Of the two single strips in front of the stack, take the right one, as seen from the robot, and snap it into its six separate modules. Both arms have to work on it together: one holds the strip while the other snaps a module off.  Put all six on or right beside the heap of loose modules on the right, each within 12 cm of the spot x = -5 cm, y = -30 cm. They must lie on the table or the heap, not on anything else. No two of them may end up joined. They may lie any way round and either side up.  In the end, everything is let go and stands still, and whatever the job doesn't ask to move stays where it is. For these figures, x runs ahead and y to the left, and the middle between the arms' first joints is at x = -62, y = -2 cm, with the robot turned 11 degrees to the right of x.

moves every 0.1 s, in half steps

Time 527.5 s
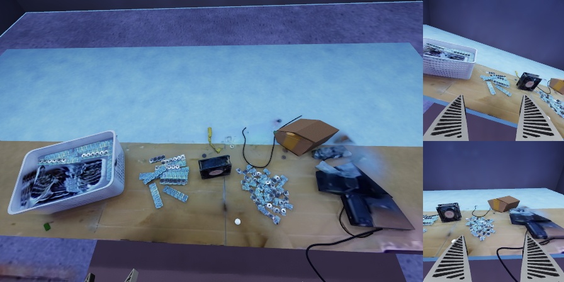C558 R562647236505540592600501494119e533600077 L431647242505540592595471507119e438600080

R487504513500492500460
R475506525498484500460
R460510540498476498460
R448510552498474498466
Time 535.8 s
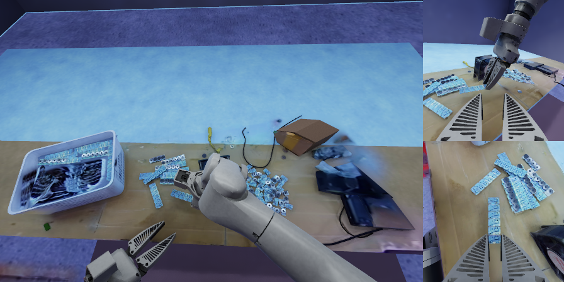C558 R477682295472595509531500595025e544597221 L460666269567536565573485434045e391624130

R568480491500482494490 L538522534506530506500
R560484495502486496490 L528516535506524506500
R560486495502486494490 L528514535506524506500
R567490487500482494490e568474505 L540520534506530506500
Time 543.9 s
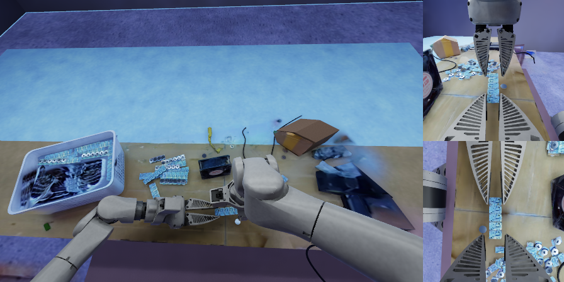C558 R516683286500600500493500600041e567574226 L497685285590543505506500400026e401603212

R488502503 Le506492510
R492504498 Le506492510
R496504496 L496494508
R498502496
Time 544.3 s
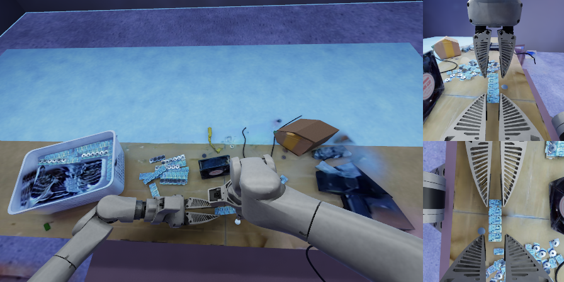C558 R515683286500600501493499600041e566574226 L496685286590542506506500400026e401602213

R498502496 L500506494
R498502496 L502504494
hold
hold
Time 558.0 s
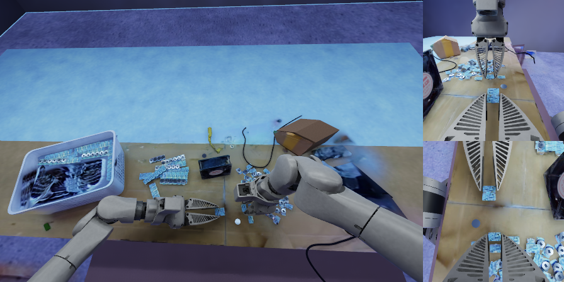C558 R522690289477597498494500600025e580583219 L497685285590542505506500400025e401602213

R506510504
R506508500
R506504500500498498514
R504502500500498498511
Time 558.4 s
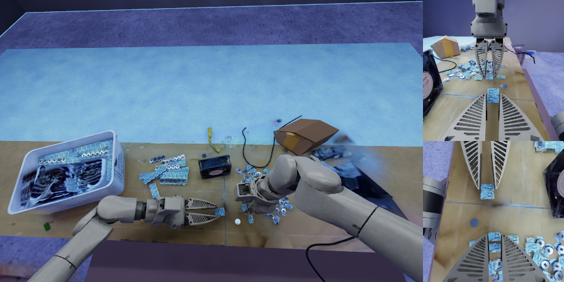C558 R523690290478597499495500600029e579583219 L497685285590542505506500400025e401602213

R496486496500498494510
R490470496500500490500
R470462495501500484507
R456464492503500482507
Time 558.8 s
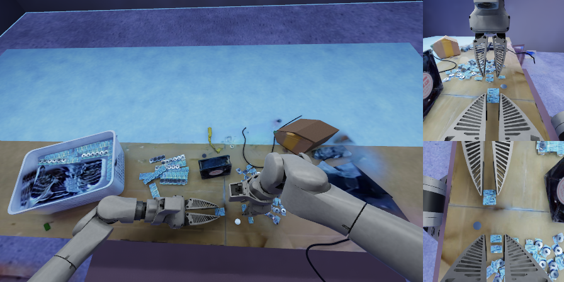C558 R519686288485599499495501600038e575580222 L497685285590542505506500400025e401602213

R441472489501500480505
R446482490501500482500
R460490494501500488500
R470496495502500492500
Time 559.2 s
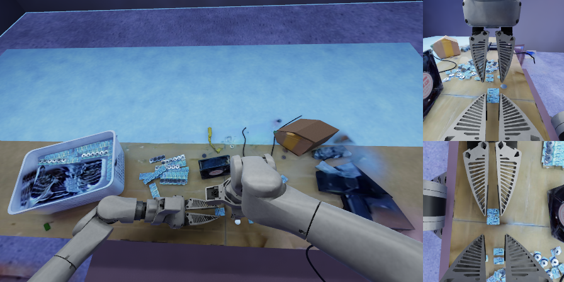C558 R510683286495600499495500600041e565578226 L497685285590542505506500400025e401602213

R474500495500500492500
R474502495500500494500
R478502497502502494500
R484504497
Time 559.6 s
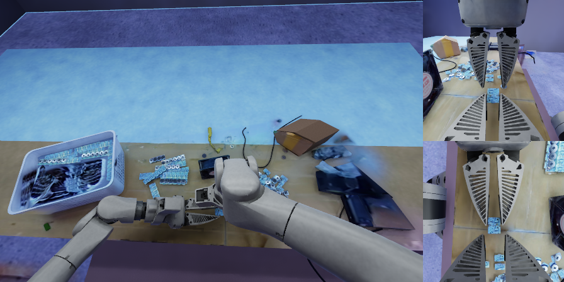C558 R505684285499600500495500600041e558578227 L497685285590542505506500400025e401602213

R490502498
R494502500e488492503
R492504500e488492503
R488500505
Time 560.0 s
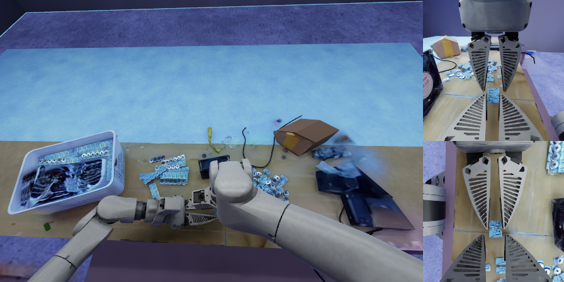C558 R504685285500600500496500600041e556577227 L497685285590542505506500400025e401602213

R486502503
R488504501
R492504498
R496502498
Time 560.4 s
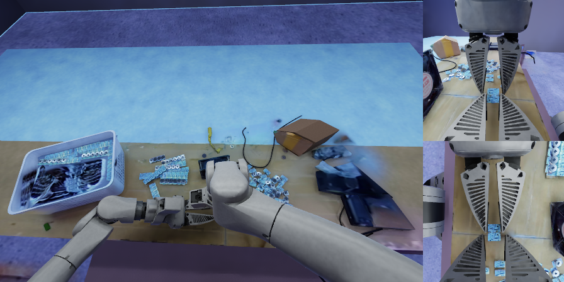C558 R502685285500600500496500600041e555578227 L497685285590542505506500400025e401602213

hold
hold
R498502498498498500460
R498500498498498500460
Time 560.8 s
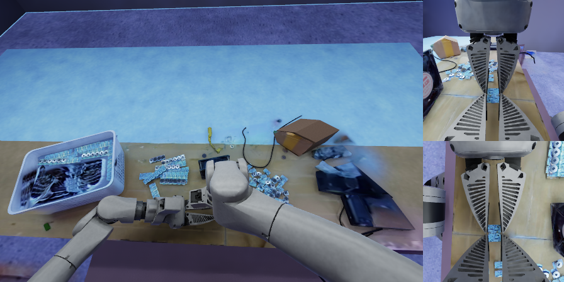C558 R502685285500600500495500600025e554578227 L497685285590542505506500400025e401602213

R500500500500500500476
R500500498500500500476
R500500498500500500476
R500500500498500508490
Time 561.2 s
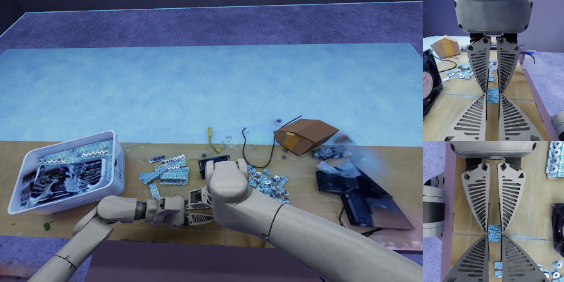C558 R502685285499600500495500600025e556578227 L497685285590543505506500400025e401602213

R502502500499500516490
R502504500499500528490
R502504500498500538490
R504504500498500542490
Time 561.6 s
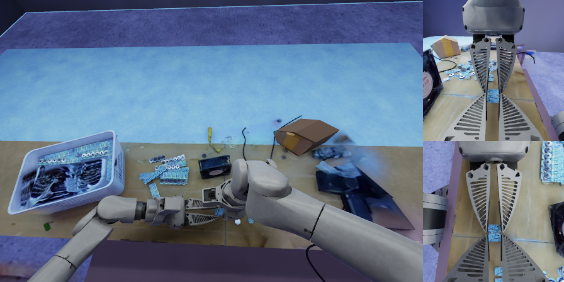C558 R502686285479598499494500600025e569581223 L497685285590542505506500400025e401602213

R506506500498502544490
R508506500498502542490
R508506500498500542490
R520500499497500526490 Le506494508
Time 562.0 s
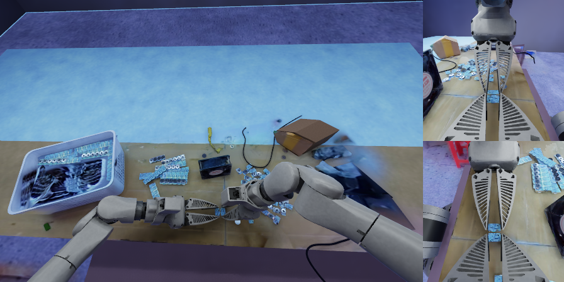C558 R503687285454589497494500600025e582587217 L497686285590543505506499400025e401602213

R530496501498502510490 Le506494508
R533492515500502496490 L496494510
R539494524501500488490 L496496506
R540496538503500480490
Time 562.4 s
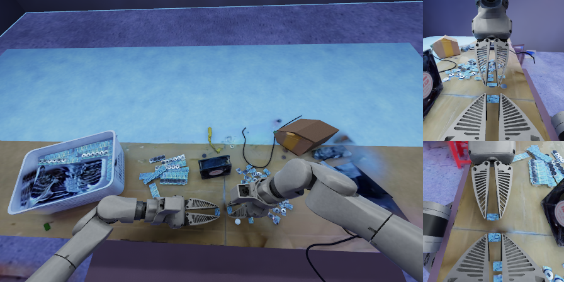C558 R510686287456590497495501600025e583587216 L496685285590543505506500400025e401601214

R538498542503500476490e457490526
R532500545503500474490
R526502545503500474490
R524510541501500478490
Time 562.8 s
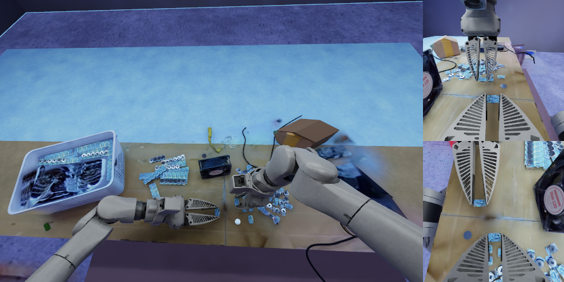C558 R516688295472596498495501600025e573586221 L496685285590543505506500400025e401601214

R520514539501500482490
R511516524502498490490
R500518508
R504512502
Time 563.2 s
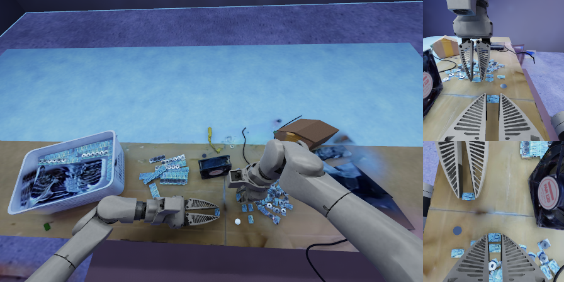C558 R518690299477597498494500600025e565587223 L496685285590542505506500400025e401601214

R504506500 Le506494508
R504502500500500500514 Le506494508
R504502500500500500511 L498496506
R506486500500500500510e514478503 L516498501
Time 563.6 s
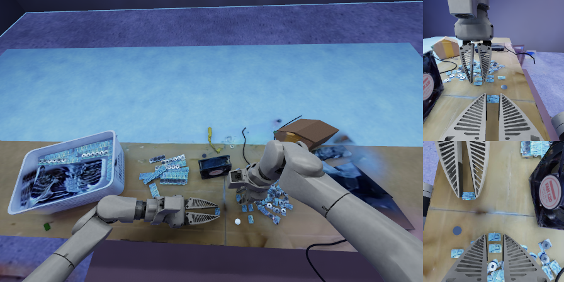C558 R518691299477597498494501600033e565588223 L497685286591542506506500400025e401600214

R508470502500502500500e524466505 L532506493500502504490
R515440513504504502512 L553506488498502506490
R529432511502506502512 L565504485498502506490
R546436510502508502507 L569504485500502508490
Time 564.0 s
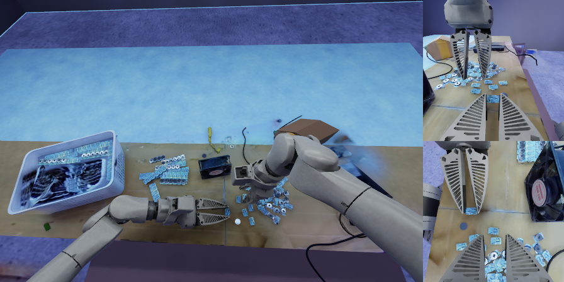C558 R520683299476597498496501600044e571581223 L506684285589544506506500400025e402600215

R550440510502508502500 L569504485500502508490
R556444507500508502500 L571504485498502508490
R558448507500508502500 L571506485498502508490
R556456507500508502500 L567508485498502506490e522508507
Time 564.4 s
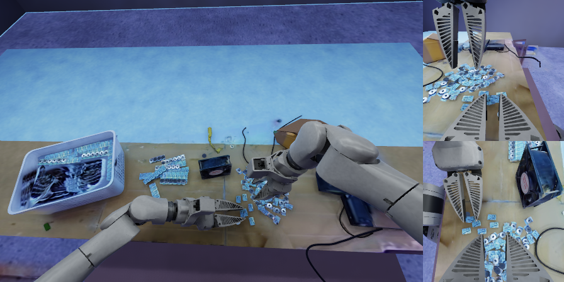C558 R532672300475597500501501600045e580574221 L521684284587549506506500400025e405599217

R548464506 L557508485500502506490e522510505
R540470504 L547512482
R522482503 L527512483
R518488505 L521516485498502504490
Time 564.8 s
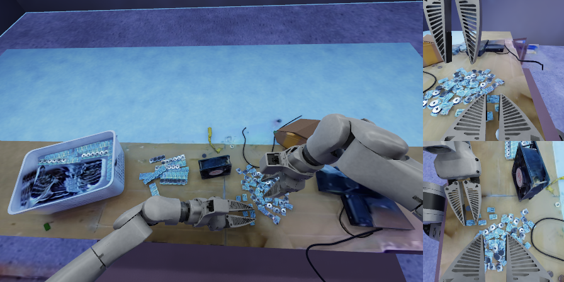C558 R538667300474597500503501600045e583572220 L528684283586550506506501400025e408600218

R516490503e510480498 L521520487498502506490
R518490503e510478498 L523516487
R509482512 L520512491498500504490
R504486508 L510512492
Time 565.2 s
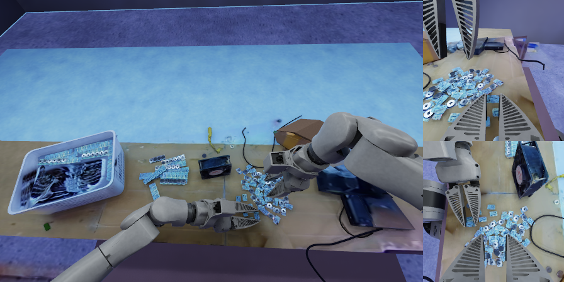C558 R540666300475597500502501600045e584570220 L532686282585552505507500400025e410601219

R504494504 L508512492
R502496502 L508514492500502504490
L508516492
L508514494
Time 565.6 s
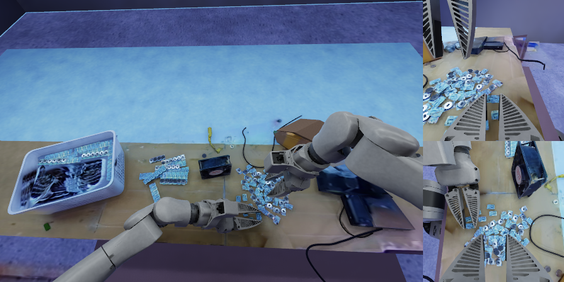C558 R541666300475597500502501600045e584569220 L534687281585553505506500400025e411601219

Re502482500 L506516494
Re502480500 L502518494
R496490510 L500514494
R498498504 L500512492
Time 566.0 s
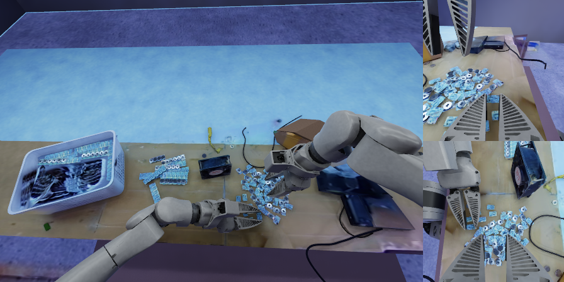C558 R540665301474597500502501600045e584567220 L534688282584553505506500400025e412601220

L500510490
R502504498 L500510490
L500504498
hold
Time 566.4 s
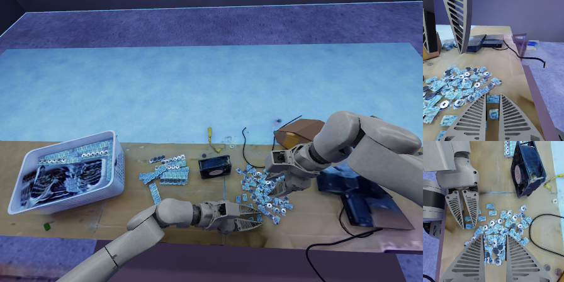C558 R541666301474597500503501600045e584567220 L534689281584554505506500400025e413601220

hold
hold
L500500498500500500514
L500500500500500500511
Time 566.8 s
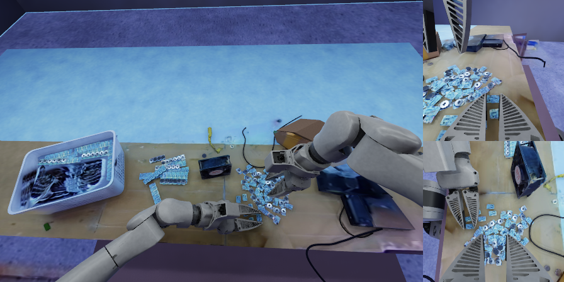C558 R541666301474597500503501600045e584567220 L534689281584554505506500400029e412601220

L498488500500500500510
L496476500
L486462501500500500512
L478452503500500500512
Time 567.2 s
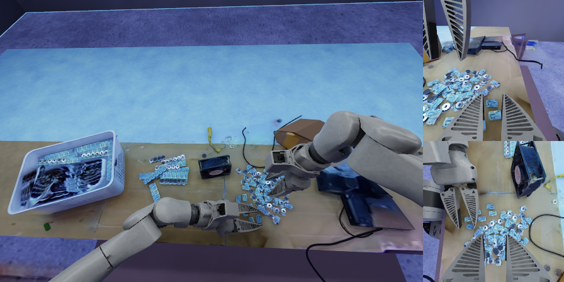C558 R541666301474597500503501600045e584567220 L533684280584554504505500400041e409599219

L470452503500498500508
L464454502
L460458500
L458460502
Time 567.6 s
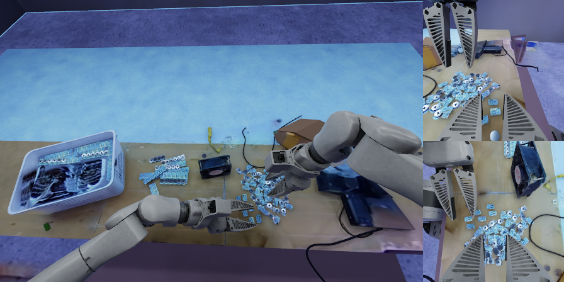C558 R541666301474597500503501600045e584567220 L526676280584554505506501400045e402595218

L464468500
L470476499
L484486499
L494492498
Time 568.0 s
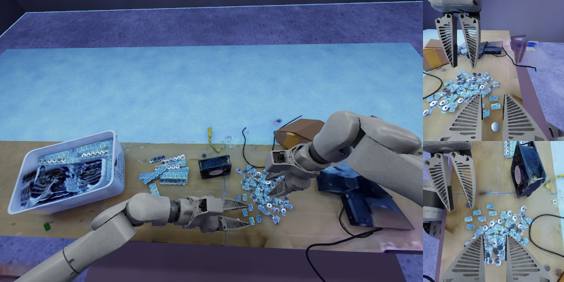C558 R541666301474597500503501600045e584567220 L522672280584554505506501400045e397592216

L500494498
L500496500
L500496500
L500496500
hold
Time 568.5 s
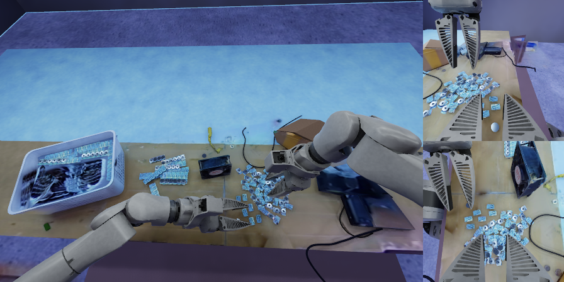C558 R541666301474597500503501600045e584567220 L522672280584554505506500400045e397592216

hold
hold
hold
hold
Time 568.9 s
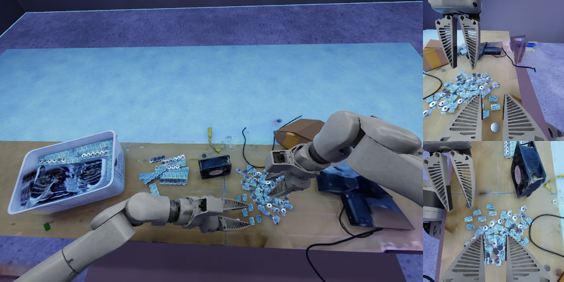C558 R541666301474597500503501600045e584567220 L522672280584554505506500400045e397592216

hold
hold
hold
hold
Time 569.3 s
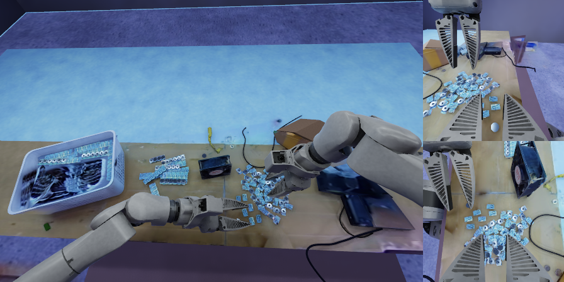C558 R541666301474597500503501600045e584567220 L522672280584554505506500400045e397592216

hold
hold
hold
hold
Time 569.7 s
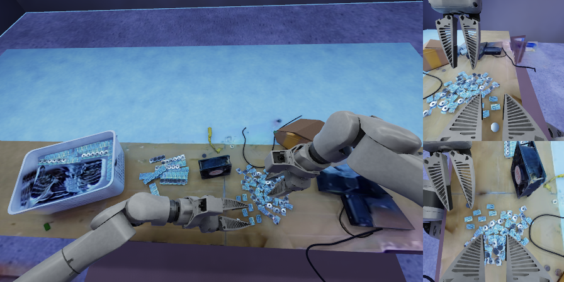C558 R541666301474597500503501600045e584567220 L522672280584554505506500400045e397592216

done
